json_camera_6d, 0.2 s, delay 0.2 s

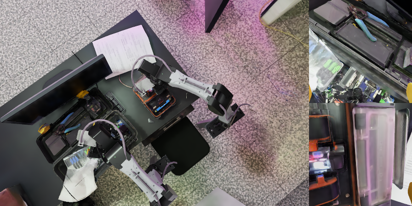R -18 -111 1330, -25 5 97, -60 -79 -12, 94. L -266 152 1159, -62 -4 78, 20 -97 11, 93. Camera 1429, 0 -11 -99
{"right": {"position": [-0.018, -0.111, 1.330], "rotation": [-0.757, 0.612, -0.226, -0.603, -0.789, -0.119], "gripper": 0.094}, "left": {"position": [-0.266, 0.152, 1.159], "rotation": [-0.756, -0.229, -0.613, 0.203, -0.973, 0.113], "gripper": 0.093}}

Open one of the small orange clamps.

{"right": {"position": [-0.027, -0.126, 1.316], "rotation": [-0.762, 0.605, -0.231, -0.581, -0.796, -0.168], "gripper": 0.094}, "left": {"position": [-0.266, 0.152, 1.159], "rotation": [-0.756, -0.229, -0.613, 0.203, -0.973, 0.112], "gripper": 0.094}}
